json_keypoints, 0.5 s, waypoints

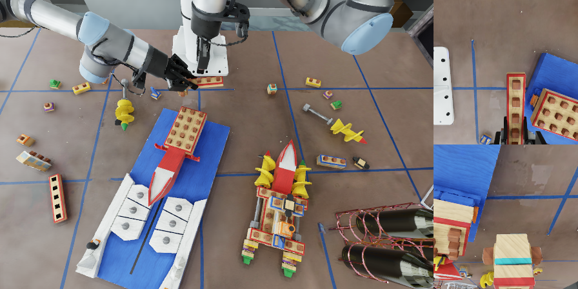R 323 -18 182, 0 79 -62, -100 1 0, 32. L 322 6 260, 0 -13 -99, 100 -1 0, 47. Camera 795 8 705, -42 7 -91, 6 100 5
{"right": {"points": [322.2, -112.6, 256.1, 348.9, -18.3, 182.0, 296.8, -17.9, 182.2]}, "left": {"points": [322.1, 22.0, 378.8, 355.8, 5.7, 259.9, 288.5, 6.1, 259.8]}}

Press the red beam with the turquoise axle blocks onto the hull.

{"right": {"points": [321.7, -112.4, 255.9, 332.2, -17.9, 182.0, 312.2, -17.7, 182.1]}, "left": {"points": [322.7, 32.8, 333.1, 356.6, 13.5, 214.6, 288.7, 14.7, 214.5]}}
